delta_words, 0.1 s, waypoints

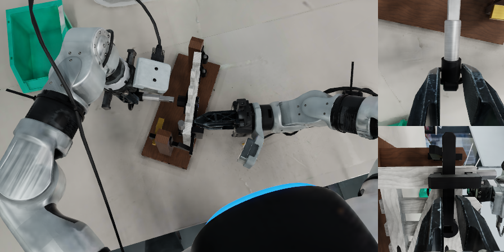R 20 574 176, -100 1 -6, -1 -100 0, 12. L -102 570 227, 21 98 -1, -12 2 -99, 18. Camera 675, 0 96 28, 100 0 0

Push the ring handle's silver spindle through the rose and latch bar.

R down 1 tipaway 0 close 12 L right 4 down 1 near 1 tipaway 1 close 18
